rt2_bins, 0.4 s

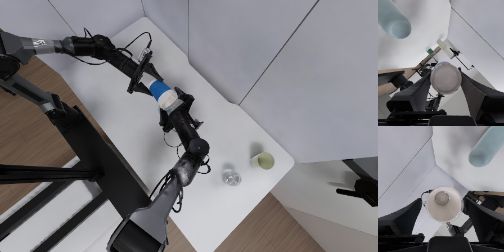R 355 -37 267, 28 91 -32, -77 1 -64, 96. L 352 44 270, 27 -91 -32, 75 -1 66, 61. Camera 232 -269 832, 19 20 -96, 74 -67 0

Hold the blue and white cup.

0 128 123 129 128 128 128 8 128 128 128 128 128 128 104
